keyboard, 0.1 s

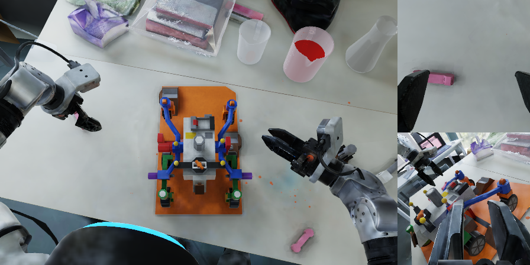R 136 520 204, -78 13 61, 60 45 66, 20. L -251 604 289, 26 96 11, 63 -8 -77, 81. Camera 682, 0 93 37, 100 0 0

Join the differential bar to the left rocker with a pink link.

L> a10 f5 w2 i1 q1 j1
